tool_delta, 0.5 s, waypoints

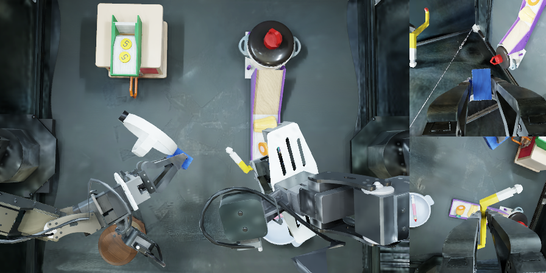R 84 508 -16, -37 92 16, -28 -27 92, 4. L -43 581 -3, 84 31 44, -35 94 0, 22. Camera 854, 1 100 6, 100 -1 0

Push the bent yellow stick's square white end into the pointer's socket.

R505455553500500482496 L503485509503501509478
